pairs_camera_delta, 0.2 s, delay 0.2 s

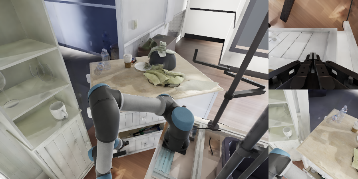R -86 428 1096, 18 42 89, -96 29 5, 1. Camera 1344, 0 -80 -60

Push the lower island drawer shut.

position x=-20 y=-42 z=+61 rotation rx=+4.4 ry=+1.5 rz=-0.2 grip=-1
